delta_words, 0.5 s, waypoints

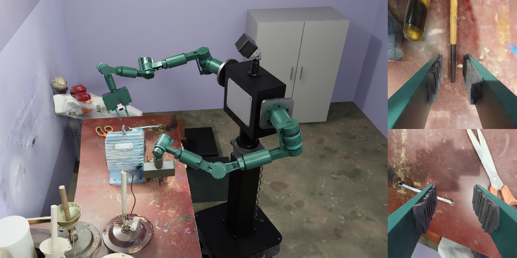R -409 1172 1840, 25 96 -9, -91 20 -37, 43. L -173 1279 1416, -5 91 42, 99 0 12, 24. Base. Head -19 52. Camera 1306, 0 56 83, 100 0 0

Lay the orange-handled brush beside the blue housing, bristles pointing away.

R tipaway 0 close 1 L down 10 tipaway 0 close 2 B500500500 E500499
